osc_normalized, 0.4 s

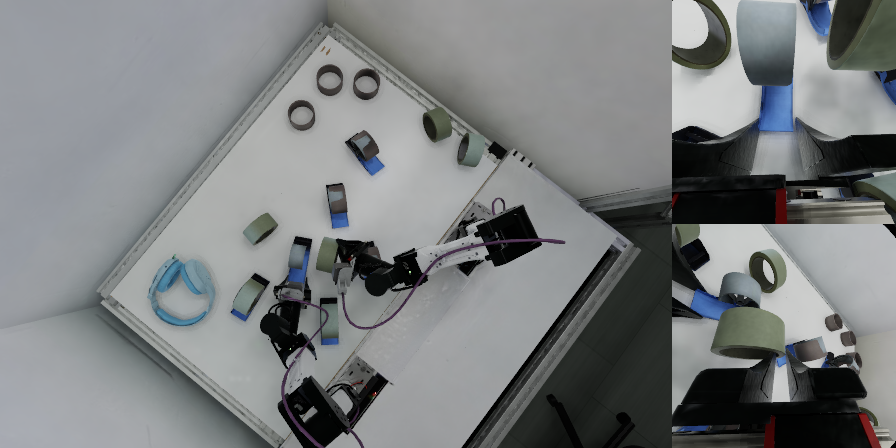R 290 -27 129, 91 24 -35, 40 -74 54, 14. L 325 133 23, 48 -78 -40, -85 -52 0, 54. Camera 292 -6 1184, 4 -6 -100, -78 -62 1

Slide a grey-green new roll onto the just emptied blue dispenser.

[0.020, 0.072, -0.130, 0.007, -0.014, 0.020, 1.00, 0.000, 0.000, 0.000, 0.000, 0.000, 0.000, 0.35]
